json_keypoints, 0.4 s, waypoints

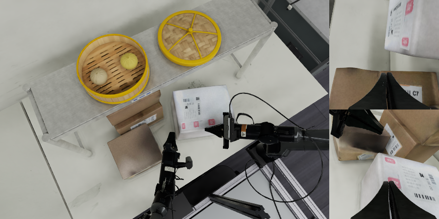R 199 -78 197, 60 68 -42, 79 -44 42, 0. L 253 60 193, 77 -61 -19, -23 0 -97, 0. Camera 114 180 1099, 26 -16 -95, -52 -86 0
{"right": {"points": [127.1, -159.3, 248.2, 191.1, -73.5, 193.1, 207.0, -82.2, 201.6]}, "left": {"points": [160.7, 132.8, 215.5, 251.0, 59.9, 183.5, 255.6, 59.8, 203.0]}}

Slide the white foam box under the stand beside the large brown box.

{"right": {"points": [76.7, -216.5, 211.9, 128.8, -136.7, 138.4, 146.0, -143.2, 146.2]}, "left": {"points": [128.5, 112.9, 156.8, 209.4, 35.9, 111.8, 215.2, 33.6, 130.8]}}
